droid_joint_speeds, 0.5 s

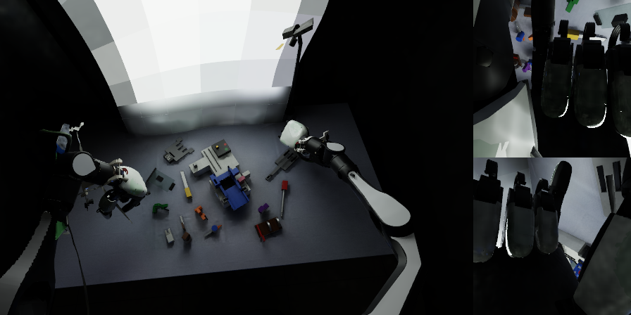R joints -34 -79 112 -63 24 -30, 613 -288 57, -11 14 -98, -78 -62 0, 55, tips 50 116 67, 57 39 75, 21 75 0, 32 74 -16, 44 72 -32. L joints -9 -54 84 166 -86 -71, 375 334 196, -75 18 -64, 43 -60 -67, 34, tips 37 -102 68, 39 -47 75, 15 -76 5, 31 -74 -7, 46 -73 -20. Camera 135 9 953, 45 -5 -89, -11 -99 0

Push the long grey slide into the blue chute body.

[-0.16, -0.35, 0.64, 0.02, 0.33, 0.07, 0.36, 0.000, 0.000, 0.000, 0.000, 0.000, 0.000, 0.000, 0.000, 0.000, 0.000, 0.000, 0.000, 0.000, 0.000, 0.000, 0.00, 0.00, 0.00, 0.00, 0.00, 0.00, 0.60, 0.000, 0.000, 0.000, 0.000, 0.000, 0.000, 0.000, 0.000, 0.000, 0.000, 0.000, 0.000, 0.000, 0.000, 0.000]
